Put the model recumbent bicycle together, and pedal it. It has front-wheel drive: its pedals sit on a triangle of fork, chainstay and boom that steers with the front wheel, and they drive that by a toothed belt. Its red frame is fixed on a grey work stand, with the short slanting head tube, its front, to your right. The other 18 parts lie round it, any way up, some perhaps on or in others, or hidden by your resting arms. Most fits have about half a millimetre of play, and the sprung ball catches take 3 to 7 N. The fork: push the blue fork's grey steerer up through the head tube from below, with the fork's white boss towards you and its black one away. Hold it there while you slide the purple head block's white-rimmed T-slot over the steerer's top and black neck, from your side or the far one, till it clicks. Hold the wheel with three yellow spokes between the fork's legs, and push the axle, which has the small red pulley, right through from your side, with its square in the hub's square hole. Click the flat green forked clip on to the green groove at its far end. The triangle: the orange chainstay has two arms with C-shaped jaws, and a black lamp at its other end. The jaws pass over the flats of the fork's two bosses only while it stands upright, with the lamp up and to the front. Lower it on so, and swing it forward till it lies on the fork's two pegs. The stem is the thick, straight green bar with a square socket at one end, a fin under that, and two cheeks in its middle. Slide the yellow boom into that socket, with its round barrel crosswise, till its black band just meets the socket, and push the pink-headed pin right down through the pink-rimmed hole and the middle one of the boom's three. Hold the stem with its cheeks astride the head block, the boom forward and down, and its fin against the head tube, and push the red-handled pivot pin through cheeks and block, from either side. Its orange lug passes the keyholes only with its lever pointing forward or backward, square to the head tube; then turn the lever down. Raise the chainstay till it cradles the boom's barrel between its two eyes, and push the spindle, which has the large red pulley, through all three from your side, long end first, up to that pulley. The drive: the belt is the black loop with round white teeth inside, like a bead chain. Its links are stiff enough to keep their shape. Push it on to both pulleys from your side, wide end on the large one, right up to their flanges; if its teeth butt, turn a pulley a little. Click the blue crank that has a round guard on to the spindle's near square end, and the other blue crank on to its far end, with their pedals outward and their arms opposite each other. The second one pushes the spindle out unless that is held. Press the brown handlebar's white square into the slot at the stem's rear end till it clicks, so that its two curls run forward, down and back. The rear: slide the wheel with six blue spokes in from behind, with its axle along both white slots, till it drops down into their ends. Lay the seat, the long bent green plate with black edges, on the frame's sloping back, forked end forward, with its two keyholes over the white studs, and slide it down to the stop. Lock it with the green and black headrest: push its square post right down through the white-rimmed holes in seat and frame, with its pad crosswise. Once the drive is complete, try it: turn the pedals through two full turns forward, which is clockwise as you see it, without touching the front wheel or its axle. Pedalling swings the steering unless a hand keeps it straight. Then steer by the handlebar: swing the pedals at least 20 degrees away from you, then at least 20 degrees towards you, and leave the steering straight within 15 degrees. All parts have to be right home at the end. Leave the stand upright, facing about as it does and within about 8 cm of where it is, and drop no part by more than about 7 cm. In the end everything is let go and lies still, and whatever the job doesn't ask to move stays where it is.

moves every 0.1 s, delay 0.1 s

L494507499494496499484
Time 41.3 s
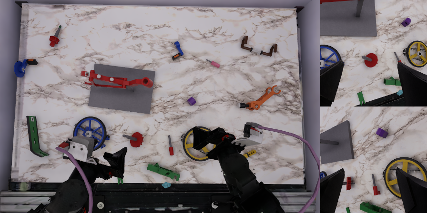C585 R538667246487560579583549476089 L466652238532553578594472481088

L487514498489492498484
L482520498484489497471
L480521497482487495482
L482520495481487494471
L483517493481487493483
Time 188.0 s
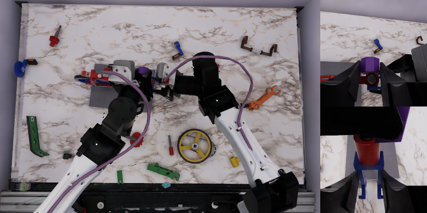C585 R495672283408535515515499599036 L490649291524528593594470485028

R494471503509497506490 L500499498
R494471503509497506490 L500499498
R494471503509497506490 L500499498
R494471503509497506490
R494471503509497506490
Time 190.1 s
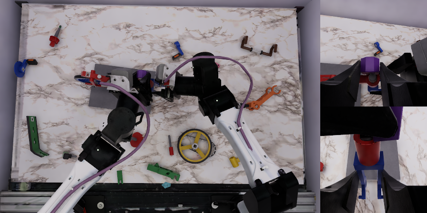C585 R494672282407535512513500599036 L489649288522522595594469486028

R495471509510500505490 L503507485494504503490
R495471509510500505490 L503507485494504503490
R495471509510500505490 L504507485494504503490
R495471509510500505490 L504507485494504503490
R495471509510500505490 L504507485494504503490
R495471509510500505490 L504503493500502500490
R495471509510500505490 L504500500505501498490
R495471509511500505490 L504500501505501498490
R495471509511500505490 L505500501503501498490
R495471509510500505490 L506500501
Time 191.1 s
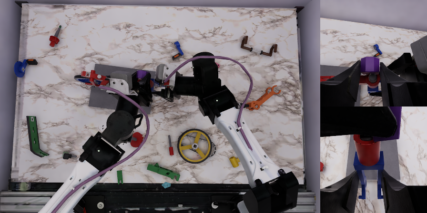C585 R494672282407535512513500599036 L489649288522518596594469485028

R495471509510500505490 L505501501
R495471509510500505490 L504501501
R495471509511500505490 L503501501
R495471509510500505490 L503501501
R495471509510500505490 L503501501
R495471509510500505490 L503502501
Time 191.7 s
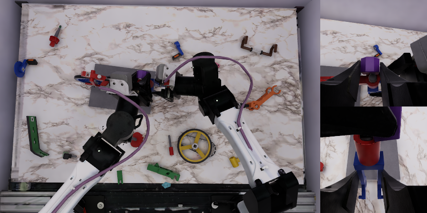C585 R494672282407535512513500599036 L489649288521517596594469485028

R495471509510500505490 L504501501
R495471509511500505490 L504501501
R495471509510500505490 L503502498
R495471509510500505490 L501503495499502500490
R495471509510500505490 L502505493
R495471509511500505490 L503506491498503501490
R495471509511500505490 L504507490497503501490
R495471509510500505490 L504508487496503502490
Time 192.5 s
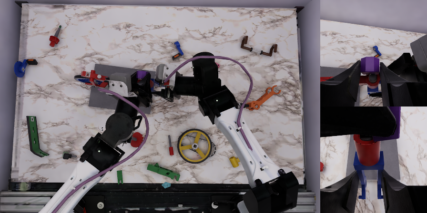C585 R494672282407535512513500599036 L489649288522515596593468484028

R495471509510500505490 L504509485495504502490
R495471509511500505490 L504509484495504503490
R495471509510500505490 L504509484495504503490
R495471509510500505490 L504510485494504503490
R495471509510500505490 L504510485494504503490
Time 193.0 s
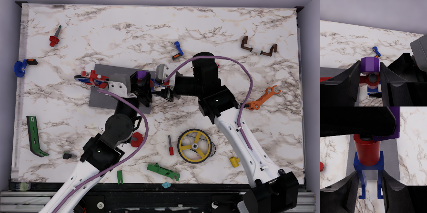C585 R494672282407535512513500599036 L489649288522514597593467484028

R495471509510500505490 L504509485494504503490
R495471509510500505490 L504509485494504503490
R495471509510500505490 L504509485494504503490
R495471509510500505490 L504509485494504503490
R495471509511500505490 L504509485494504503490
R495471509510500505490 L504509485494504503490
R495471509510500505490 L504509485494504503490
R495471509510500505490 L505505493496503502490
R495471509511500505490 L506502500497502502490
R495471509510500505490 L506502500497502502490
R495471509510500505490 L507501500497502502490
R495471509510500505490 L508501500497502501490
R495471509510500505490 L507501500497502501490
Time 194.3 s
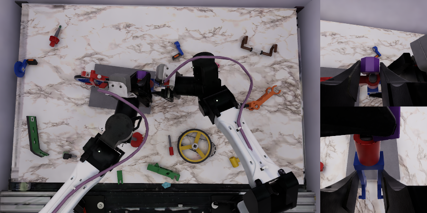C585 R494672282407535512513500599036 L489649288522515596593468484028

R495471509510500505490 L507502500498502501490
R495471509511500505490 L506502500498502501490
R495471509510500505490 L505502500498502501490
R495471509510500505490 L504502500498502501490
R495471509510500505490 L503503500498502501490
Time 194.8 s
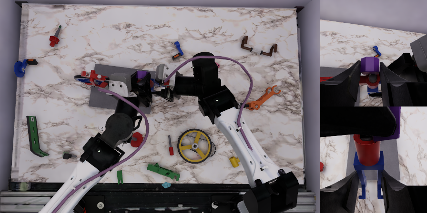C585 R494672282407535512513500599036 L489649288522515596593468484028

R495471509511500505490 L502503500498502501490
R495471509510500505490 L502503500498502501490
R495471509510500505490 L502503500498502501490
R495471509510500505490 L503503500498502501490
R495471509510500505490 L504503500498502501490
R495471509511500505490 L505502500
R495471509510500505490 L503503497
R495471509510500505490 L502504495498503501490
R495471509511500505490 L503505492498503501490
R495471509510500505490 L504507490497503501490
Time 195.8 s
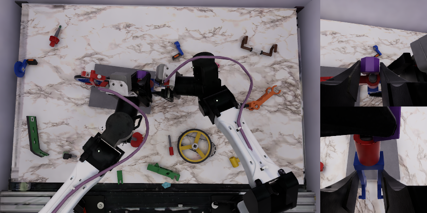C585 R494672282407535512513500599036 L489649288522516596593468484028

R495471509510500505490 L504507489497503501490
R495471509510500505490 L504509486497504502490
R495471509510500505490 L505509483496504502490
R495471509510500505490 L505510483496504502490
R495471509510500505490 L504510483496504502490
R495471509510500505490 L504510483496504502490
R495471509510500505490 L504510483496504502490
R495471509510500505490 L504509483496504502490
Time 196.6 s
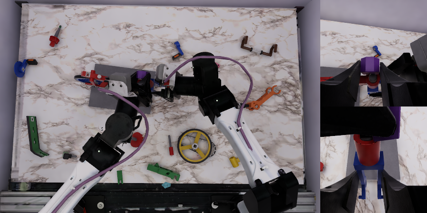C585 R494672282407535512513500599036 L489649288522515596593468484028

R495471509510500505490 L504509483495504502490
R495471509511500505490 L504510483495504503490
R495471509510500505490 L504509483496504502490
R495471509510500505490 L504509483496504503490
R495471509510500505490 L504509483495504502490
R495471509510500505490 L504509483495504503490
R498484506506500503490 L504509483495504503490
R501498503501500500490 L504509483495504503490
R500498503 L501502491499502501490
R500497503 L497496498501499500490
R500497503 L495491502503498499490
R500497503 L493489506504497498490
R500497503 L492486509505496497490
R500497503 L492485510506495497490
R500497503 L494486509505496497490
R500497503 L495487508505496498490
R500497503 L496488508504497498490
R500497503 L497489507504497498490
R500497503 L497490507504497498490
R500497503 L498492506503497499490
R500497503 L498493507503497499490
R500497503 L498494507502498499490
R500497503 L498495507502498499490
R500497503 L499497506
R500497503 L500498505501498500490
R500497503 L500499505
R500497503 L500499505
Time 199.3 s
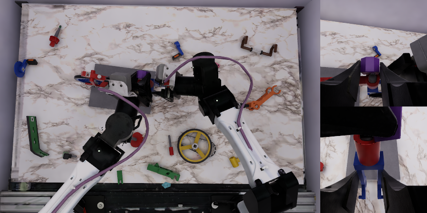C585 R494672282407535512513500599036 L489649288522515596593468484028

R500497503 L500499505
R500497503 L499499505
R500497503 L499499505
R500497503 L499499504
R500497503 L499499503
R500497503 L499499502
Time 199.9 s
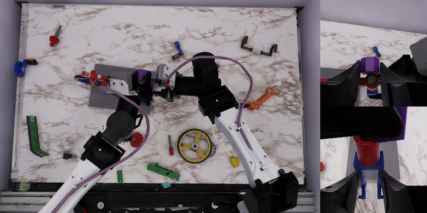C585 R494672282407535512513500599036 L489649289522515596593468484028

R500497503 L499499502
R500497503 L499499502
R500497503 L498499501
R500497503 L498495499
R500497503 L498490498
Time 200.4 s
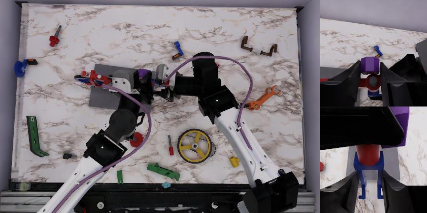C585 R494672282407535512513500599036 L490651290521517596594469485028

R500497503 L498490498
R500497503 L498490498
R500497503 L498490499
R500497503 L498490498
R500497503 L498490498
R500497503 L498491499
R500497503 L498491499
R500497503 L499492499
R500497503 L499493499
R500497503 L499493499
R500497503 L499493502501501498490
R500497503 L499493505500502498490
R500497503 L499494506500503497490
R500497503 L501495507499503497490
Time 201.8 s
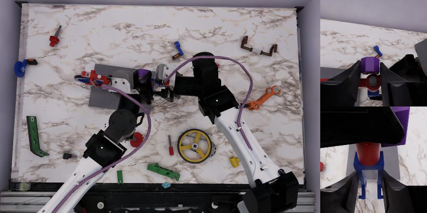C585 R494672282407535512513500599036 L490651290522517596594469484028

R500497503 L502496507499504497490
R500497503 L502496509499503497490
R500497503 L502495508500503497490
R500497503 L503493507500502496490
R500497503 L503491507501501496490
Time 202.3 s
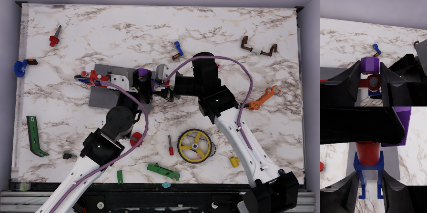C585 R494672282407535512513500599036 L490651290525519595593468482028

R500497503 L503489506501500496490
R500497503 L502490507502500496490
R500497503 L502491507501500496490
R500497503 L502493505502500496490
R500497503 L502493503502500496490
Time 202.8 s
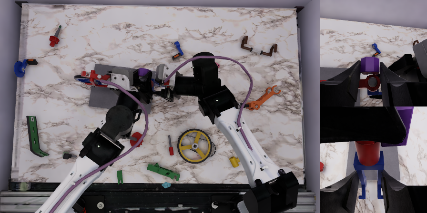C585 R494672282407535512513500599036 L490650290526519595593469481028

R500497503 L501493502502500496490
R500497503 L501494500502499496490
R500497503 L500495501501499496490
R500497503 L500498502501499497490
R500497503 L501501503500499497490
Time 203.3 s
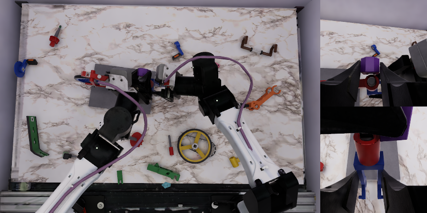C585 R494672282407535512513500599036 L490648290526518595593468481028

R500497503 L501503504
R500497503 L501503504
R500497503 L501503504
R500497503 L501503503
R500497503 L501503503
R500497503 L501503503
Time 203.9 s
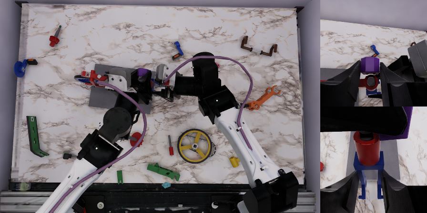C585 R494672282407535512513500599036 L490648289526518595592466481028

R500497503 L501503503
R500497503 L501503503
R500497503 L501505503
R500497503 L500506502
R500497503 L500506502
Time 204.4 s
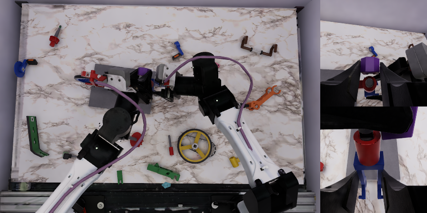C585 R494672282407535512513500599036 L490647290526516595592465481028

R500497503 L500504501
R500497503 L500502500
R500497503
R500497503
R500497503
R500497503 L500502500494502503490
R500497503 L501504500487504506490
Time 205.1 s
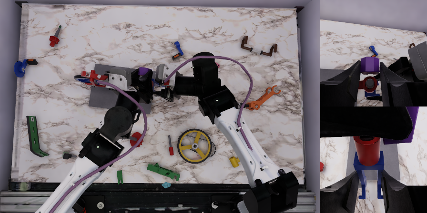C585 R494672282407535512513500599036 L491648290526517595592465481028

R500497503 L502503499487504506490
R500497503 L501500498489504505490
R500497503 L499505494492503503490
R500497503 L499506494493503502490
R500497503 L500501496496502501490
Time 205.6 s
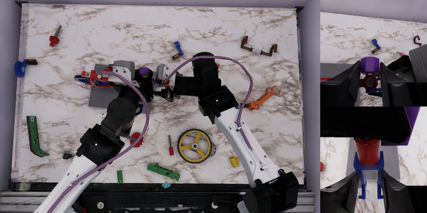C585 R494672282407535512513500599036 L491649290526528592593469483028

R500497503 L500499497497502500490
R501497503 L500499497497502501490
R500497503 L500499497497502501490
R500497503 L500499497497502501490
R500497503 L500499497
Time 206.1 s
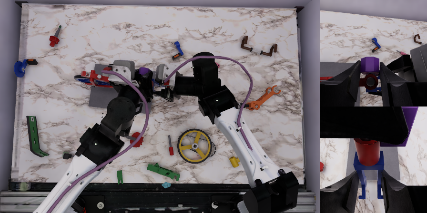C585 R494672282407535512513500599036 L491650290527529592593469482028

R500497503 L500500497
R500497503 L500500497
R500497503 L500500497
R500497503 L500500497
R500497503 L499499498
R500497503 L499499500
R500497503 L499498501
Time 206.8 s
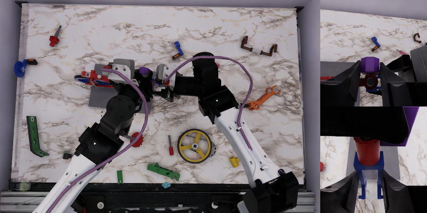C585 R494672282407535512513500599036 L491650290528530591593468482028

R500497503 L499498502
R500497503 L499498502
R500497503 L499499503
R500497503 L499499502
R500497503 L499499501
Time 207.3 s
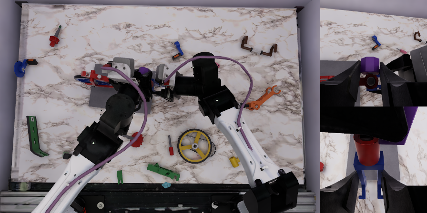C585 R494672282407535512513500599036 L491649290528532591593469482028

R500497503 L499499499
R500497503 L499499498
R500497503
R500497503 L499499498
R500497503 L499499498
R500497503
R500497503
R500497503
R500497503
R500497503
R500497503
R500497503
R500497503
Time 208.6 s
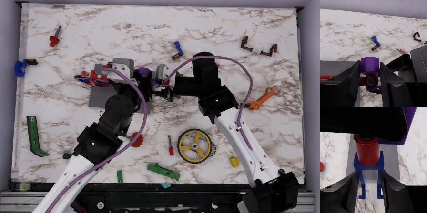C585 R494672282407535512513500599036 L490649290528531591593468482028

R500497503
R500497503
R500497503
R500497503 L500500499
R500497503 L500500498
R500497503 L500500497
R500497503 L499500496
R500497503 L499500496
R500497503 L500499496
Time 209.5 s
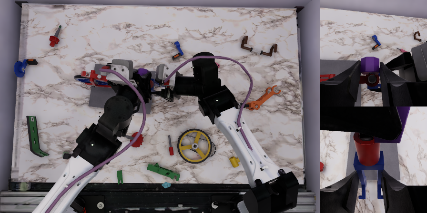C585 R494672282407535512513500599036 L490650289528531591593468482028

R500497503 L501499497
R500497503 L501499496
R500497503 L500499495
R500497503 L500500494
R500497503 L500500493
R500497503 L500499493
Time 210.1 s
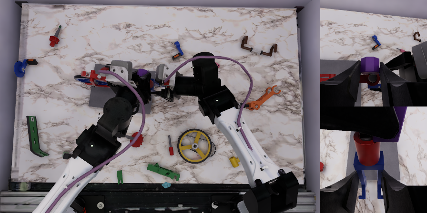C585 R494672282407535512513500599036 L490649289528530591593468482028

R500497503 L500500493
R500497503 L500500493
R500497503 L500500493
R500497503 L500500493
R500497503 L500500493
R500497503 L500500493
R500497503 L500500493
R500497503 L500500493
R500497503 L500500493
R500497503 L501500496
R500497503 L502499499
R500497503 L502499500
R500497503 L503499500
R500497503 L503499500
R500497503 L503499500
R500497503 L503499500
R500497503 L503499500
R500497503 L503499500
R500497503 L503499499
R500497503 L503499498
R500497503 L503499497
R500497503 L502499497
R500497503 L502499497
R500497503 L502499497
R500497503 L503499497
R500497503 L502499497
R500497503 L502499497
R500497503 L502499497
R500497503 L502499497
R500497503 L502499497
R500497503 L503499497
R500497503 L503499497
R500497503 L502499500
R500497503 L502499503
R500497503 L502499503
R500497503 L503499504
R500497503 L503499504
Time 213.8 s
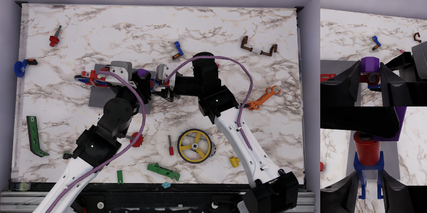C585 R494672282407535512513500599036 L489649289528530591593468482028

R500497503 L504499504
R500497503 L504499504
R500497503 L504499504
R500497503 L504499503
R500497503 L504499503
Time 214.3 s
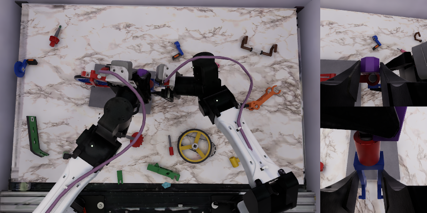C585 R494672282407535512513500599036 L489649289527531591593469483028

R500497503 L504499502
R500497503 L503499502
R500497503 L503499502
R500497503 L503499502
R500497503 L503499502
R500497503 L503499502
R500497503 L503499502
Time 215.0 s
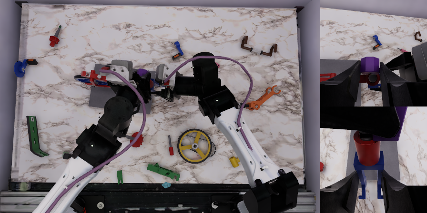C585 R494672282407535512513500599036 L489649289527532591594469483028

R500497503 L503499502
R500497503 L503499502
R500497503 L503499502
R500497503 L502499502
R500497503 L502499502
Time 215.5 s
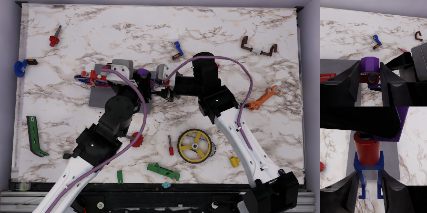C585 R494672282407535512513500599036 L490649289527532591594469483028

R500497503 L501498502
R500497503 L501498502
R500497503 L501498501
R500497503
R500497503
R500497503
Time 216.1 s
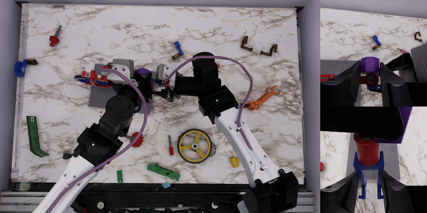C585 R494672282407535512513500599036 L490649289527531591593469483028

R500497503
R500497503
R500497503
R500497503 L501500500
R500497503 L502500499
R500497503
R500497503
R500497503
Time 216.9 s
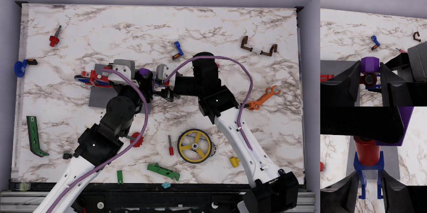C585 R494672282407535512513500599036 L491649289528531591593469482028

R500497503 L499500500
R500497503 L498500499
R500497503 L498500498
R500497503 L498500497
R500497503 L498500496
R500497503 L498500495
R500497503 L498501494
R500497503 L497500494
R500497503 L496501494
R500497503 L496501495
R500497503 L496501495
R500497503 L496501495
R500497503 L496501495
R500497503 L496501495
R500497503 L496501495
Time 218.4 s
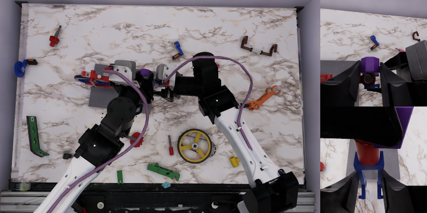C585 R494672282407535512513500599036 L491649289528531591593469481028

R500497503 L497501496
R500497503 L497501496
R500497503 L497501496
R500497503 L498501497
R500497503 L498501497
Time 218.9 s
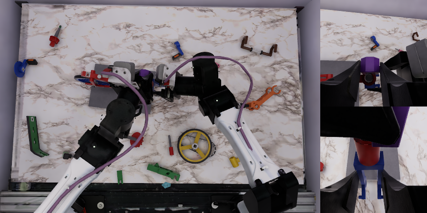C585 R494672282407535512513500599036 L491649288528530591593468482028

R500497503 L498501497
R500497503 L498501497
R500497503 L499502497
R500497503 L499502499
R500497503 L499502502
R500497503 L498502502
R500497503 L498502502
R500497503 L497503502
R500497503 L496503501
R500497503 L496503501
R500497503 L496503500
R500497503 L496503500
R500497503 L496503500
R500497503 L496503499
R500497503 L496503498
R500497503 L496503498
R500497503 L496503498
R500497503 L496503497
R500497503 L496503497
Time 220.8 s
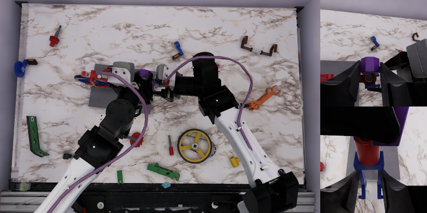C585 R494672282407535512513500599036 L491649288528529591593468482028

R500497503 L496503497
R500497503 L495503498
R500497503 L495503498
R500497503 L495503498
R500497503 L495503498
R500497503 L495503498
R500497503 L495503498
R500497503 L495503498
R500497503 L495504499
R500497503 L494505500
R500497503 L494506500
R500497503 L493506500
R500497503 L495507500
R500497503 L494507500
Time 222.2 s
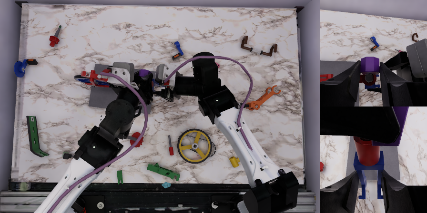C585 R494672282407535512513500599036 L491649288528529592593468482028

R500497503 L495507499
R500497503 L495507499
R500497503 L495507499
R500497503 L495506498
R500497503 L496506497
R500497503 L497505497
R500497503 L497505497
R500497503 L496505497
R500497503 L495505498
R500497503 L495505498
R500497503 L495505498
R500497503 L495505498
R500497503 L495505498
R500497503 L495505498
R500497503 L496504501
R500497503 L498504503
R500497503 L499503506
R500497503 L500503506
R500497503 L499503505
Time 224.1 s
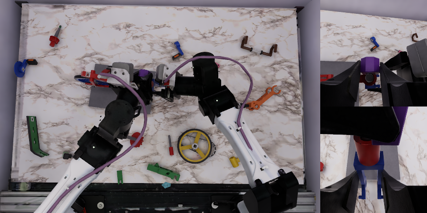C585 R494672282407535512513500599036 L491649288528529592593468481028

R500497503 L498502505
R500497503 L500503505
R500497503 L502503504498500501490
R500497503 L502503503
R500497503 L500503504
R500497503 L499503505
R500497503 L499503505
R500497503 L499503505
R500497503 L499503505
R500497503 L499503505
R500497503 L499503505
R500497503 L499503505
R500497503 L499503505
R500497503 L499503505
R500497503 L499503505
R500497503 L499503505
R500497503 L499504505
R500497503 L499504505
R500497503 L499504505
R500497503 L499504505
R500497503 L499504505
R500497503 L499504505
R500497503 L499504505
R500497503 L499504505
R500497503 L499504505
R500497503 L499504505
R500497503 L499504505
R500497503 L499504506
R500497503 L499505506
R500497503 L499505506
R500497503 L499505506
R500497503 L499505506
R500497503 L500505505
R500497503 L501505505
R500497503 L501505505
R500497503 L501505505
R500497503 L501504504
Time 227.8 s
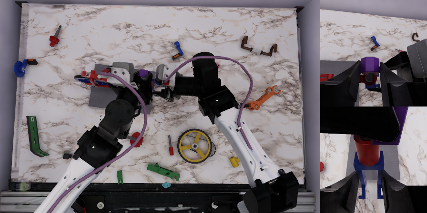C585 R494672282407535512512500599036 L491649288528529591593468482028

R500497503 L501505504
R500497503 L501505505
R500497503 L501505505
R500497503 L501505505
R500497503 L501505505
R500497503 L501505505
R500497503 L501505505
R500497503 L501505505
R500497503 L501505505
R500497503 L501505505
R500497503 L502503506
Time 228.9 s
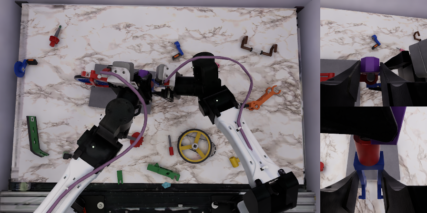C585 R494672282407535512512500599036 L490649288528531591593469482028

R500497503 L502503505
R500497503 L502502503
R500497503 L503502502
R500497503 L503502501
R500497503 L502502501
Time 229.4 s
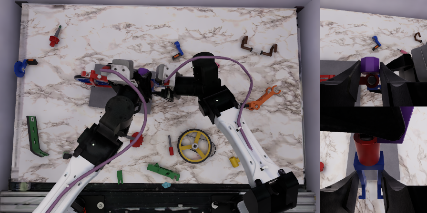C585 R494672282407535512512500599036 L490649290527531591593469483028

R500497503 L502502500
R500497503 L501503499
R500497503 L500501498
R500497503 L499497498
R500497503 L498496498
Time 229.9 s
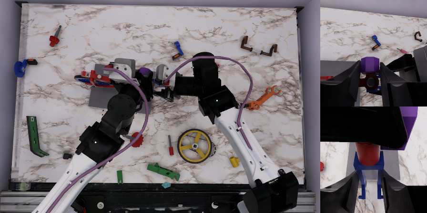C585 R494672282407535512512500599036 L491651290528531591593469482028

R500497503 L498496498
R500497503 L498496498
R500497503 L499496498
R500497503 L499496498
R500497503 L499496498
R500497503 L498496498
R500497503 L498497498
R500497503 L498497498
R501497503 L499497498
R500497503 L499497499
R500497503 L499497499
R500497503 L499496501
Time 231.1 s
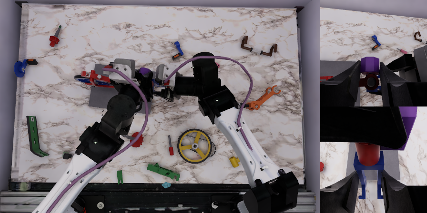C585 R494672282407535512512500599036 L491651290528531591593468482028

R500497503 L499495504
R500497503 L499493504
R500497503 L499492503
R500497503 L499491502
R500497503 L500491502
R500497503 L500492502
R500497503 L500492502
R500497503 L500492501
R500497503 L500492500
R500497503 L500493499
R500497503 L500493498
R500497503 L500493497
R500497503 L500493496
R500497503 L499493497
R500497503 L499493497
R500497503 L498494498
R500497503 L499493497
R500497503 L498494498
R500497503 L498494497
R500497503 L498494498
R500497503 L499494497
R500497503 L499494497
R500497503 L499494497
R500497503 L499494502
R500497503 L499494505
R500497503 L499494506
R500497503 L501494507
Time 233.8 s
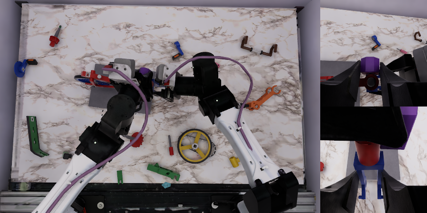C585 R494672282407535512512500599036 L491650290528531591593469482028

R500497503 L502494510
R500497503 L502495510
R500497503 L502496510
R500497503 L503499508
R500497503 L503501507
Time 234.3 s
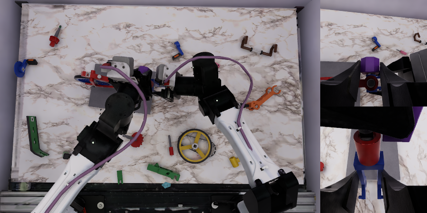C585 R494672282407535512512500599036 L490649291528532591593469483028

R500497503 L503500506
R500497503 L503500505
R500497503 L503500504
R501497503 L503500503
R500497503 L503500503
R500497503 L503500503
R500497503 L503500503
R500497503 L504501503
R500497503 L503501503
R500497503 L503501503
R500497503 L503501503
R500497503 L503501503
R500497503 L502502502
